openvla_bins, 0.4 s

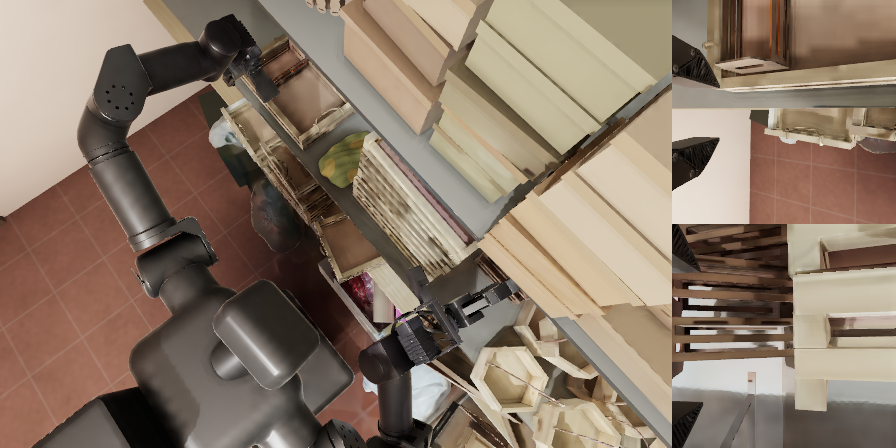R 380 117 843, 88 -45 14, 0 -29 -96, 103. L -283 -430 1163, -27 -7 96, -77 61 -18, 46. Camera 1531, 0 -28 -96

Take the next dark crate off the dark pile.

127 128 128 128 128 128 245 128 128 128 128 128 128 114
